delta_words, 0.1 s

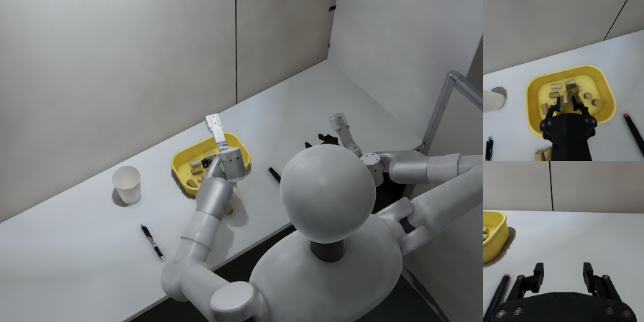R 236 1568 1214, -54 42 73, 81 0 59, 48. L -95 1605 1173, -29 74 61, 92 4 38, 28. Camera 1695, 0 81 59, 100 0 0

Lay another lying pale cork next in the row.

R tipaway 0 open 1 L left 3 down 18 away 4 tipaway 0 close 1
